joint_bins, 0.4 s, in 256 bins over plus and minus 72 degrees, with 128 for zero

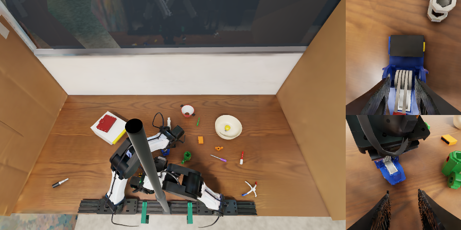R joints 76 121 66 -46 62 100, 224 24 60, 84 -30 -46, -31 -95 5, 38. L joints -42 119 77 -38 -23 -50, 350 24 34, 39 19 -90, 20 -97 -11, 30. Camera -91 -44 1017, 55 2 -83, 1 -100 -1

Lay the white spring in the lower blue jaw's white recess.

128 128 128 128 128 128 98 128 127 132 120 129 128 114
